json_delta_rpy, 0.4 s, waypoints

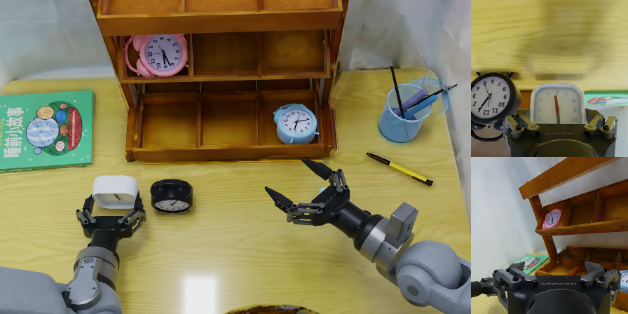R 453 -70 214, 67 73 -14, 67 -68 -30, 101. L 483 255 59, 90 -1 -44, 1 100 -2, 87. Camera -1 20 1167, 45 0 -89, -1 -100 0

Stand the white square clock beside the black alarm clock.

{"right": {"position": {"x": 0.0, "y": 0.0, "z": -0.1}, "grip": 1.00}, "left": {"position": {"x": 0.7, "y": 2.6, "z": -10.3}, "rotation": {"roll": 0.7, "pitch": -1.3, "yaw": -0.1}, "grip": 0.45}}
